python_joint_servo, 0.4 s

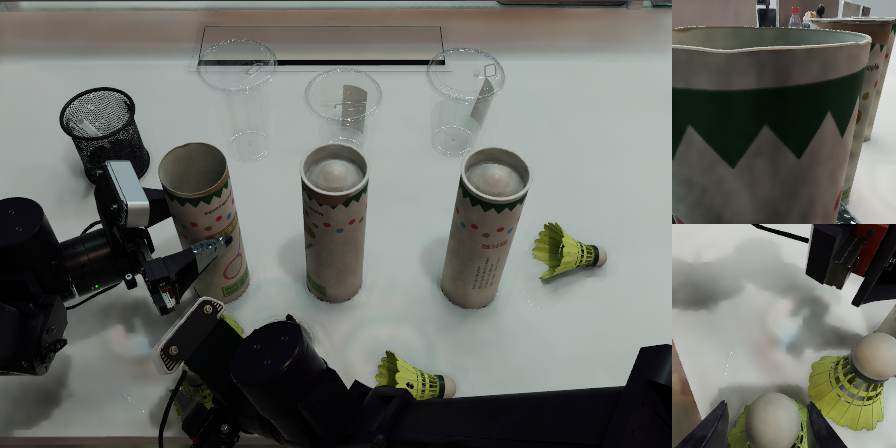R joints 58 116 63 22 1 -1, 282 156 57, 44 73 -52, 85 -52 -1, 42. L joints 0 116 47 65 62 6, 431 151 118, 47 -88 -4, -88 -47 -1, 65. Camera -4 9 702, 59 1 -81, 1 -100 -1
right.servo_j([1.016, 2.025, 1.100, 0.388, 0.015, -0.021])
right.gripper.move(0.042)
left.servo_j([-0.006, 2.033, 0.814, 1.133, 1.078, 0.105])
left.gripper.move(0.065)

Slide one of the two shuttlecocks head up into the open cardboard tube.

right.servo_j([1.014, 2.023, 1.098, 0.398, 0.013, -0.025])
right.gripper.move(0.041)
left.gripper.move(0.024)
